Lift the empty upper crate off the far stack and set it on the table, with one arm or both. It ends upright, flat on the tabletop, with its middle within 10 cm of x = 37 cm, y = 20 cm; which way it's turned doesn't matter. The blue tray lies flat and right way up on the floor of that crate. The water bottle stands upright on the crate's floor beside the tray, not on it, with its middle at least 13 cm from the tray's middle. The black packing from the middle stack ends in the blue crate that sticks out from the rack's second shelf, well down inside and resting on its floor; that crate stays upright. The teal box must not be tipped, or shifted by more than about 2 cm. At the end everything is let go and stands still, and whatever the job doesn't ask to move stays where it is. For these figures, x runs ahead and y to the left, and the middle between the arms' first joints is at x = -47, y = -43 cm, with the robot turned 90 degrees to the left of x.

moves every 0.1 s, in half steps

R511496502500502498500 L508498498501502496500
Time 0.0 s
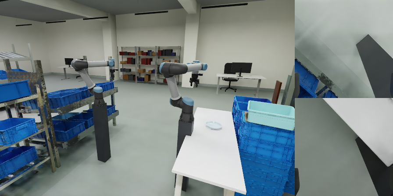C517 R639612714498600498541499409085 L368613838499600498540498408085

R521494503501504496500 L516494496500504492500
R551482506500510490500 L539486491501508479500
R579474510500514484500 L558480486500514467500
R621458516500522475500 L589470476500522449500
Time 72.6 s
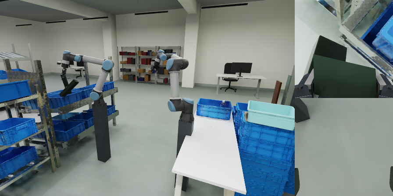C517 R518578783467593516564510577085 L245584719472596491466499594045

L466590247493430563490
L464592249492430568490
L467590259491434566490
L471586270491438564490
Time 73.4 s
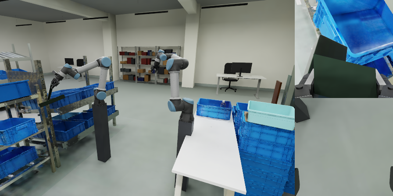C517 R518578783467593516564510577085 L236602668441572464431478569045

L497524437498482517490
L501514463498490511490
L503508479499494504490
L503504489
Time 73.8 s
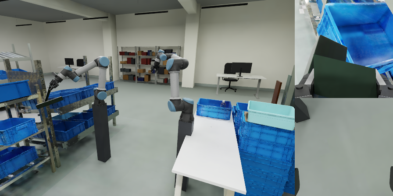C517 R518578783467593516564510577085 L235604663439568460429474565045

L504504493
L505502495
L505502495
L503502497
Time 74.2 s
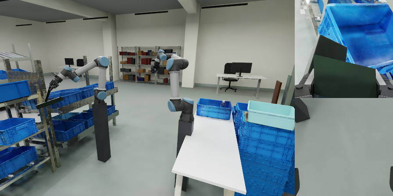C517 R518578783467593516564510577085 L235605662439568460428474565045

hold
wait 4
L491504496501498504490
L483510490502498508490
L459526475506492517490
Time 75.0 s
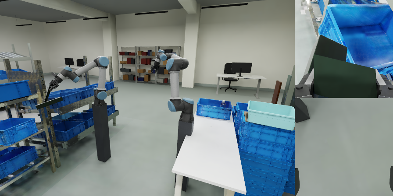C517 R518578783467593516564510577085 L235605661439568459428473564045

L439540461509488527490
L410560442511482538490
L388576426514478548490
L368586414516474556490
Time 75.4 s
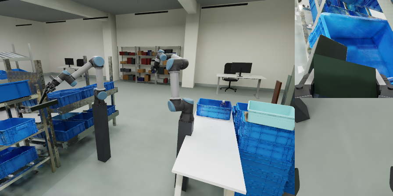C517 R518578783467593516564510577085 L225612655433560458428460557045

L358594407519472561490
L353598402519472563490
L350600400520472565490
L350602400518472566490
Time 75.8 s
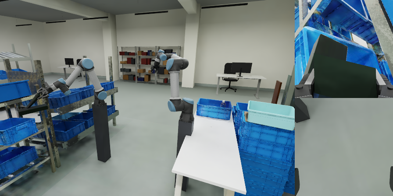C517 R518578783467593516564510577085 L207623643424545453435439545045

L350602400518470566490
L351602402517472564490
L352602406517474562490
L358600421511486553490
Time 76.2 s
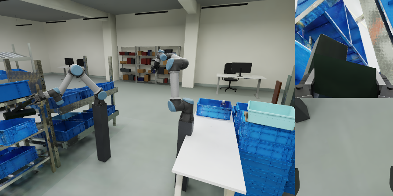C517 R518578783467593516564510577085 L190636631421528446449420533045

L365596434503496545490
L377590458490514527490
L386586478479528515490
L396580496467542502490
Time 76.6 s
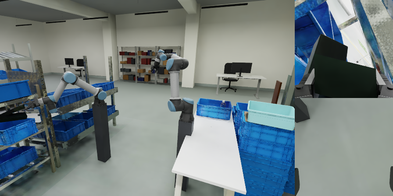C517 R518578783467593516564510577085 L174647625416516448462415536045

L405576506459550493490
L409574514456556488490
L414572517453558485490
L416574520454560480490
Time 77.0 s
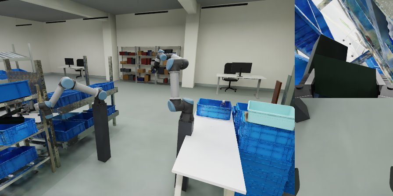C517 R518578783467593516564510577085 L163656626407512466469425558045

L418576520458558477490
L423580521464556470490
L427582520471554464490
L431586521477552456490
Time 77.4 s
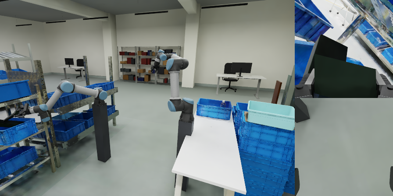C517 R518578783467593516564510577085 L153665628403520486476438575045

L435590520482550451490
L437592521485548448490
L439592521487546446490
L441590520489542447490
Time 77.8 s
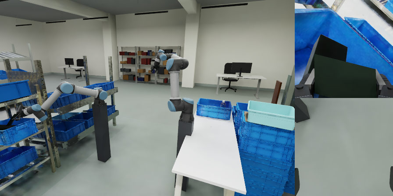C517 R518578783467593516564510577085 L146676630408540503480449584045

L441588520490540449490
L445580521492534457490
L449574520494530465490
L457562519496522476490
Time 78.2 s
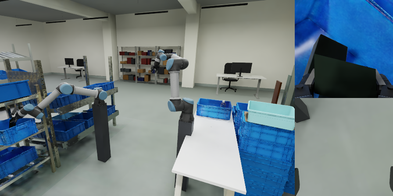C517 R518578783467593516564510577085 L139686632419557513483456588045

L463550517496514484490
L472536513498508492490
L478526511499504496490
L485518508500502498527
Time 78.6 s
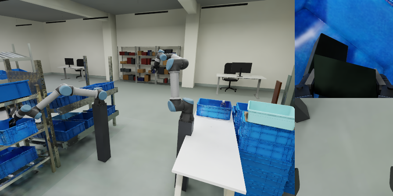C517 R518578783467593516564510577085 L136690633422561516485457589045

L489514507500502498527
L493512506500502498527
L495512505500502498527
L497512505500502498527
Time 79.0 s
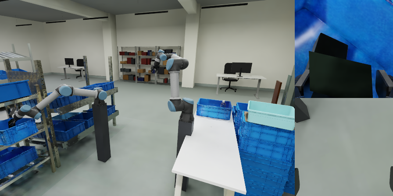C517 R518578783467593516564510577085 L135691634423561516485457589065

L497508505500502500514
L497506505
L499502502
hold
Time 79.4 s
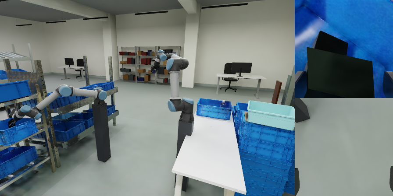C517 R518578783467593516564510577085 L135692634423561517486457589072

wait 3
L506492499
L512488497
L529476493
L545460489
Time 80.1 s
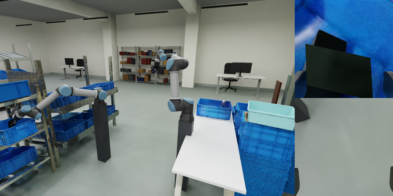C517 R518578783467593516564510577085 L136692634423561517486457589072

L571442489
L595428492
L619418500
L636412508
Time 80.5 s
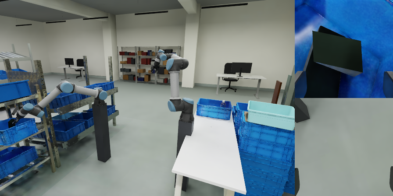C517 R518578783467593516564510577085 L146685634423561517486457589072

L651410519
L659410528
L651416529
L640422528
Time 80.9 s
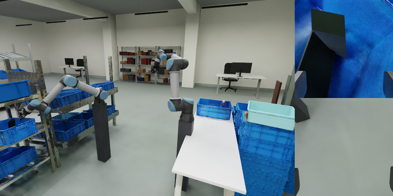C517 R518578783467593516564510577085 L164676637423561517486457589072

L612438522
L586450516
L556466511
L534476506
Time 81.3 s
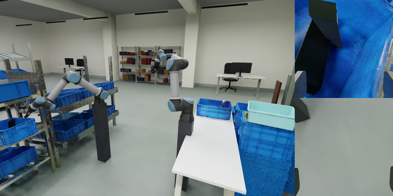C517 R518578783467593516564510577085 L175670640423561517486457589072

L521482501
L512486499
L508490498
L505492497
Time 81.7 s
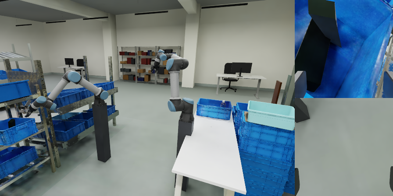C517 R518578783467593516564510577085 L176669640423561517486457589072

L503494497
L501496498
hold
hold
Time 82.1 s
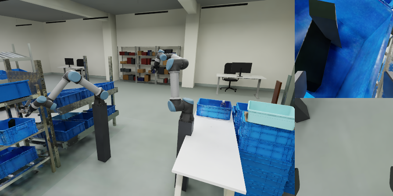C517 R518578783467593516564510577085 L177668640423561517486457589072

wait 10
L500504500
hold
hold
hold
hold
hold
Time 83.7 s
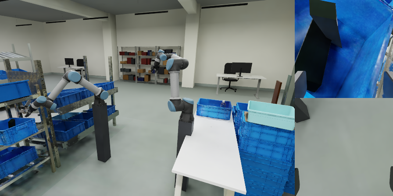C517 R518578783467593516564510577085 L177668640423561517486457589072

hold
hold
hold
hold
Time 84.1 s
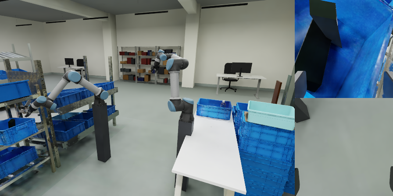C517 R518578783467593516564510577085 L177668640423561517486457589072

done
